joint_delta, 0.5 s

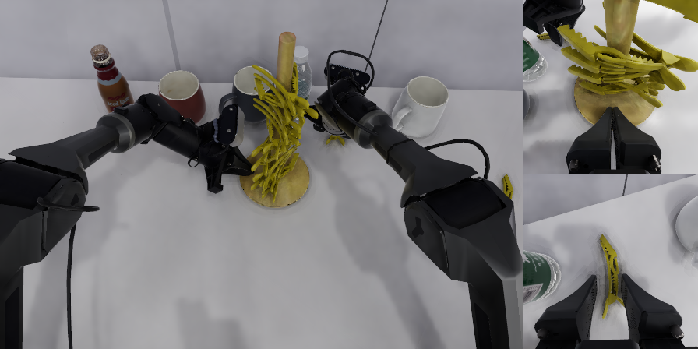R joints 22 135 -112 -28 48 55, 545 -149 21, 48 -16 -87, -31 -95 0, 32. L joints -17 131 -94 -54 54 105, 431 29 20, 3 -72 -70, -100 -1 -2, 0. Camera 1 4 695, 53 0 -85, 2 -100 2

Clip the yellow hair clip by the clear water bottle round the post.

R500492495505511493470 L499506501515496492500
